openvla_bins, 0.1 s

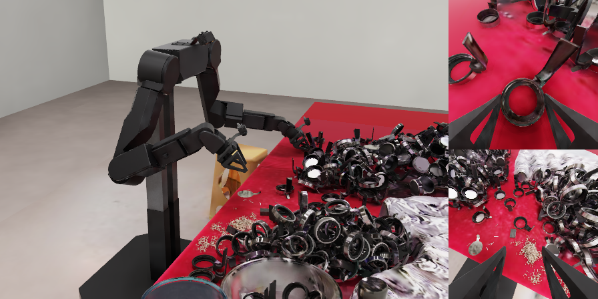R 64 55 1678, 74 63 23, 0 34 -94, 60. L 399 -15 2400, 76 62 20, -3 34 -94, 72. Base. Camera 835, 0 -94 -34

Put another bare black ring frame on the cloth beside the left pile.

128 128 128 128 128 128 153 129 127 128 128 128 127 80 128 128 128
